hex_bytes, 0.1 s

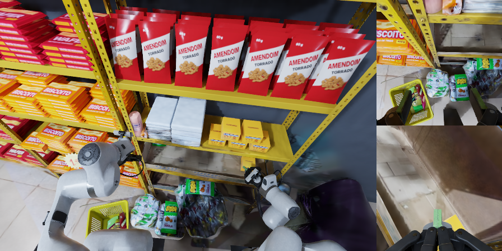R 383 953 494, -36 39 85, 62 -58 53, 0. L -274 743 435, 4 87 49, 100 1 -8, 90. Camera 1146, 2 75 66, 100 -3 0

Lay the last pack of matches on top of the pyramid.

7878078597E779F899FFB800800800800800800019
